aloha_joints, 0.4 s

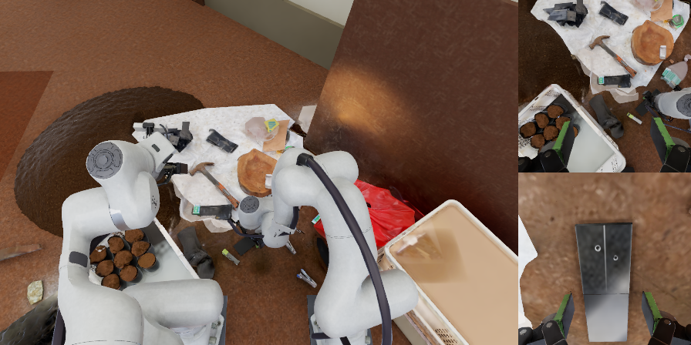R joints 18 53 12 -124 -66 171 143, 347 58 19, 0 0 -100, -78 -63 0, 81. L joints 4 -62 6 -159 0 126 10, 353 286 590, 48 -2 -88, -2 -100 1, 88. Camera -130 7 1369, 52 1 -86, -1 -100 -2
[0.078, -1.077, 0.099, -2.782, -0.003, 2.192, 0.175, 1.00, 0.316, 0.917, 0.201, -2.172, -1.158, 2.981, 2.492, 0.92]

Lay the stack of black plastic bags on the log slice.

[0.078, -1.077, 0.099, -2.782, -0.003, 2.192, 0.175, 1.00, 0.334, 0.943, 0.183, -2.149, -1.172, 2.994, 2.511, 0.92]
